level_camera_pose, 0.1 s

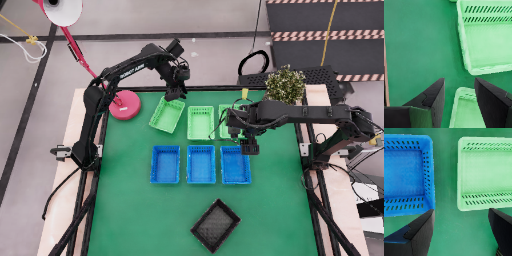R 169 862 346, -11 98 19, 0 -19 98, 49. L -61 899 544, 48 83 -27, -14 -22 -96, 26. Camera 1005, -3 92 40, 100 3 0
R542715336489598519500481598049 L485725386548583473486478404026

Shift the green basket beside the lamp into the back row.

R542715336489598519500481598050 L482724387548583472483478404027
